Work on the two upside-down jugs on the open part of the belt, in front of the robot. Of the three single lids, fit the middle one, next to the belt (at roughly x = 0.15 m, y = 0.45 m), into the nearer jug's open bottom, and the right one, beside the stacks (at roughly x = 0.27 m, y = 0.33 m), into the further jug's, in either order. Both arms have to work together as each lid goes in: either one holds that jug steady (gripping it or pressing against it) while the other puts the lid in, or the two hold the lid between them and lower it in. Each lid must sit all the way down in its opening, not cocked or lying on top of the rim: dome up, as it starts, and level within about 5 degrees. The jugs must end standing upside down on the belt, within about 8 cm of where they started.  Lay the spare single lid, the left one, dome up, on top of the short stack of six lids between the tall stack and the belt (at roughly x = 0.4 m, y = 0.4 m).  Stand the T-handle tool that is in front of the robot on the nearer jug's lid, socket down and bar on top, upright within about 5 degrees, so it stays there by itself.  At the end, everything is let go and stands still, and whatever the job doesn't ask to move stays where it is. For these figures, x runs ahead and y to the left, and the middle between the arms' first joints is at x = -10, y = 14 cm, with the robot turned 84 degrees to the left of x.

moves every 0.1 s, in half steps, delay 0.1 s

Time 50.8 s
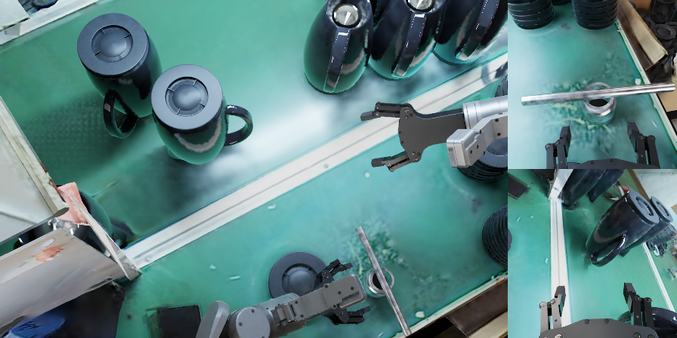C574 R544719325407537494472442577072e644649277 L547760272577556529536500407071e466702180

R502498505
R501498503
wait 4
L515506505
L532512508
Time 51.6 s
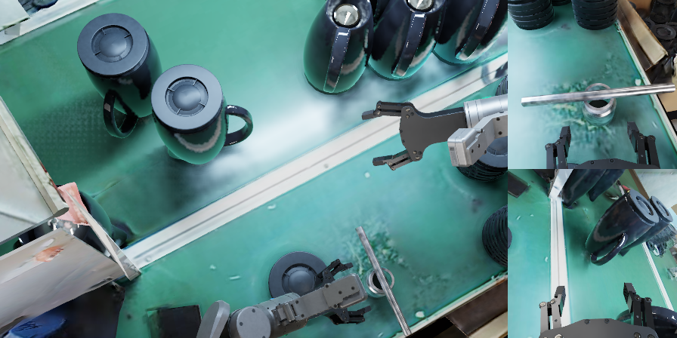C574 R544719325408538494472442576072e644648277 L548760273577556530536501407071e467702181

L538518509
L532518508
L523516506
L517514506
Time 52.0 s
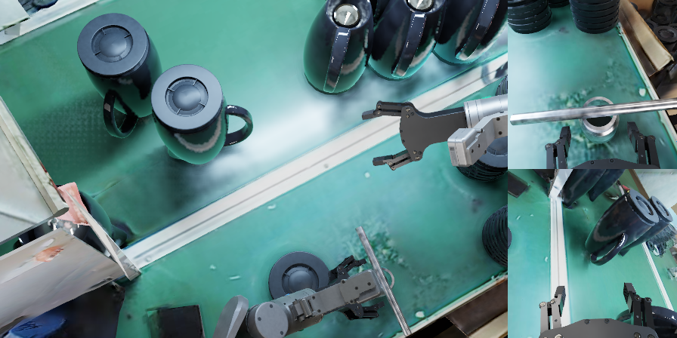C574 R544719326408538494472442576072e644648277 L554763274577556530536501407071e471704183

L512512503
L510510502
L510510502
L509508504
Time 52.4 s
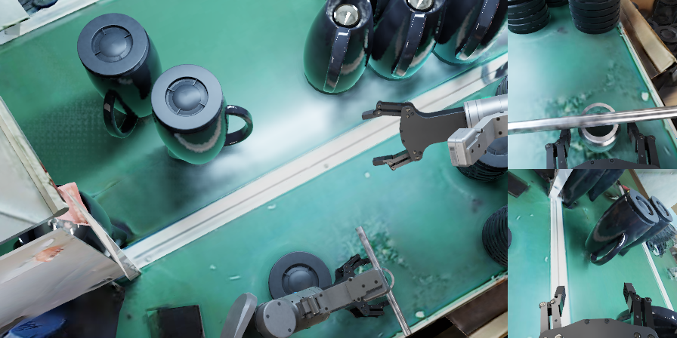C574 R544719326408538494472442576072e644648277 L557765275577556530536500407071e473704185

L509508504
L509510504
L506508501
L503504499498500499460
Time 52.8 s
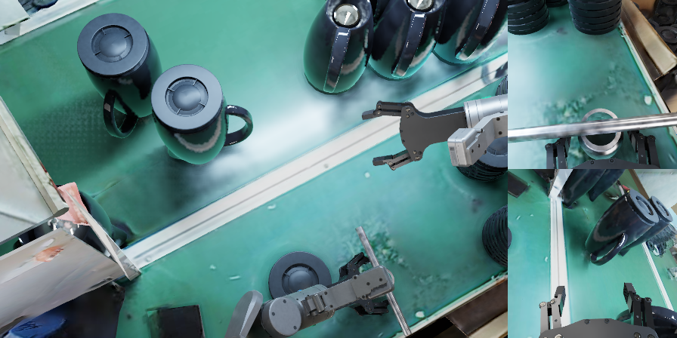C574 R544719326408538494472442576072e644648277 L558766276577556530536500407071e475704186

L500502500500500500460
L500502500500500500460
L498502499500500500460
L498502499500500500460
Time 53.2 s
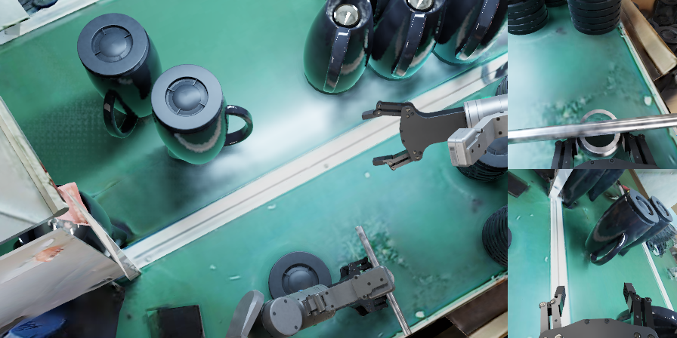C574 R544719326408538494472442576072e644648277 L559766276577556530535500406050e475704186

L498502499499498502460
hold
hold
hold
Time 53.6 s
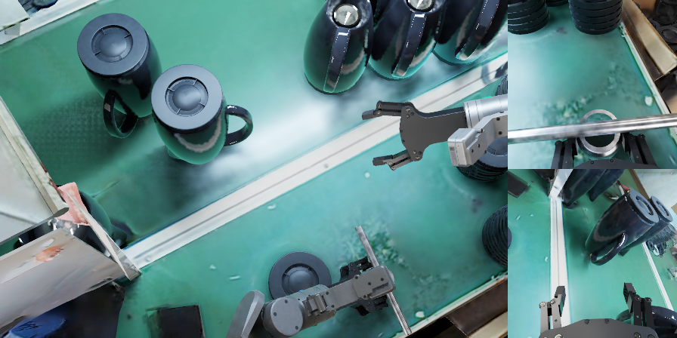C574 R544719326408538494472442576072e645648277 L559766276577556530536500407050e475704187

hold
R506500492502496501500 L496484514
R512498484504492502500 L491466529
R519500478504488502493 L484458554501496498490
R520502476504486500493 L484456572504494495490
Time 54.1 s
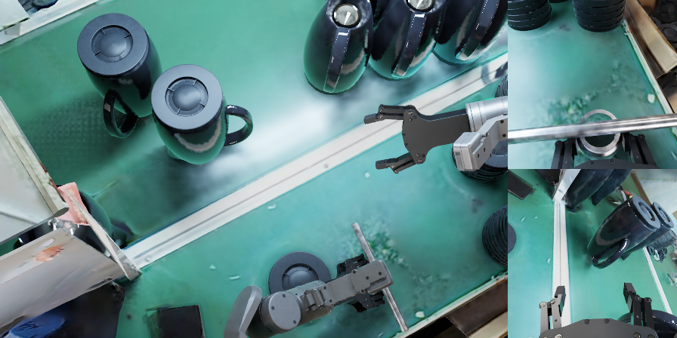C574 R546718322407536490468440573070e645648277 L556763280576558530537499407050e474704189

R520504476504486500495 L483462576503492497490
R513504486503492499500 L492474547
R512506484503492499495 L493474548501496498490
R512504475503488499495 L488476559501494498490
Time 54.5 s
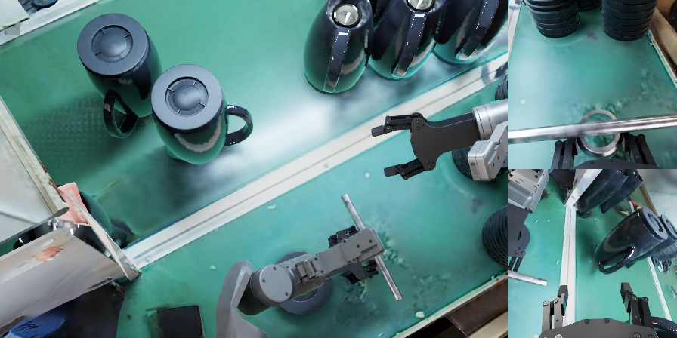C574 R549718318409537483462437568064e645647277 L553760290575558533541499409050e475703196

R513504473504486500500 L479470579503492497490
R509504484503492499500 L490478550e490490537
R506504483502492501495 L488478550503494499490e488488536
R505506474503488499495 L484478559502494501490
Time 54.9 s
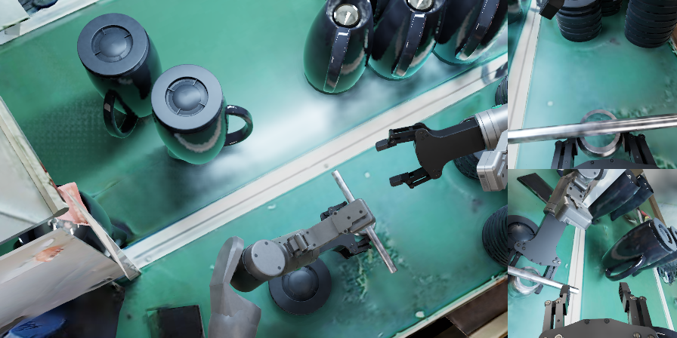C574 R550719314410537477457436563059e645647277 L549757301573557537545499411050e475702203

R503508469503488499500 L478472576503490499490
R499504478503492499500 L490474550503494497490
R494506475503492499495 L489476548503492499490
R490510469505490498495 L484472559501488498490
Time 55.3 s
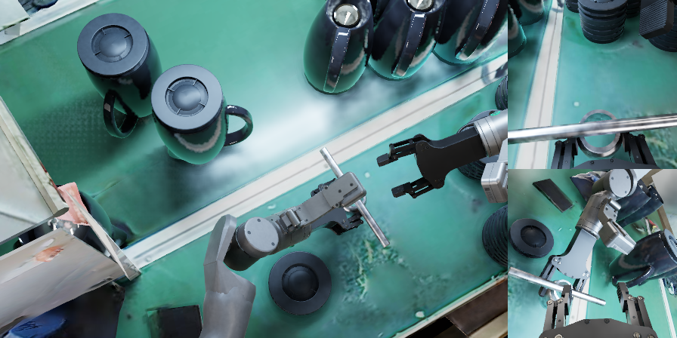C574 R551720309413539472452435558055e645647277 L545755311571558541550500414050e474700210

R487512461505488498500 L479462574503486497490e494480546
R489506475503494499500 L489472548503492497490e487484534
R483508475503496497494 L484472543502490501490
R477516468506496496495 L478466552500484500490
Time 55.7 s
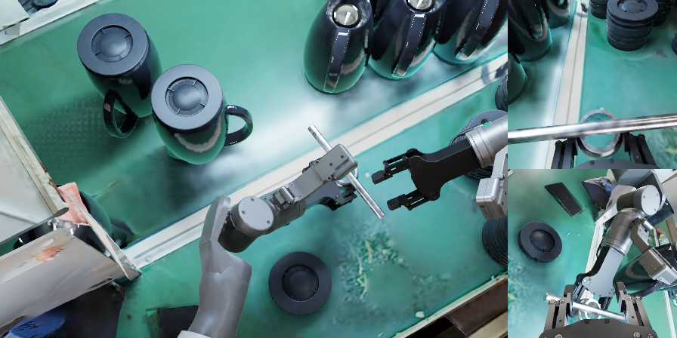C574 R548722303415542469447434553050e645647276 L541751321567558547558499418050e474697215

R476516462506494496500 L475452563503482497490
R475518460508496497494 L476444557503478497490
R470518460509498500494 L470442550503474499490
R476516462507498499500 L479440541503480497490e488494508
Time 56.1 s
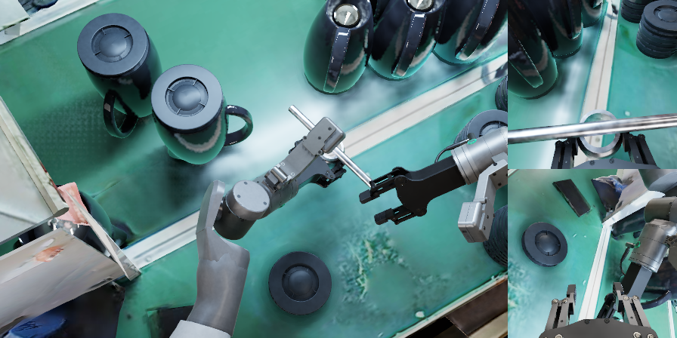C574 R543726296417547470444431547043e646647276 L533744332557559557571500429050e475696217

R477516463509500500495 L479438532504480495490e484494506
R475518460513500501495 L466436531504478500490
R479518460511500501500e506508487 L470438526504480500490
R483518461511500501494 L469434523503480497490
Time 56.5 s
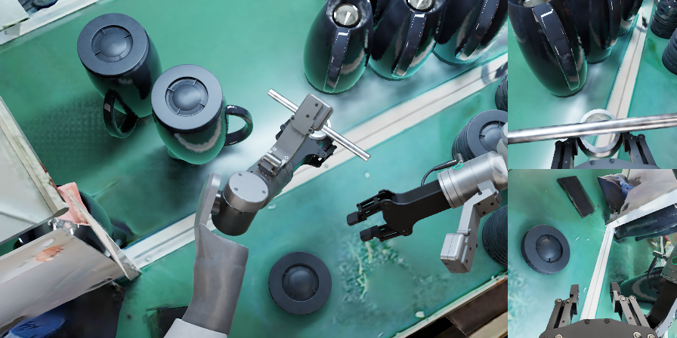C574 R539730290417549474444428540038e647648274 L527734338548558566581500441050e473696217

R483518461511502501495 L467432520503480497490
R483518461511502501500 L466430522503480497490e489494506
R484518462510502502495 L466432522503482497490e484490510
R487522461512502503495 L455432521504484502490
